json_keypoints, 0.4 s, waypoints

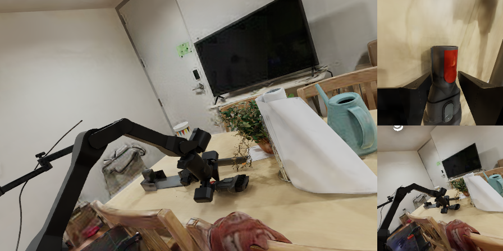R 527 118 22, 39 23 -89, 78 42 46, 42. Camera 156 -549 437, 47 86 -22, 76 -52 -39
{"arm": {"points": [479.8, 90.3, 129.0, 502.9, 104.7, 8.1, 551.4, 131.0, 36.4]}}

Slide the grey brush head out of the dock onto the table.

{"arm": {"points": [469.8, 72.6, 159.4, 486.6, 94.6, 38.5, 536.3, 121.1, 66.6]}}
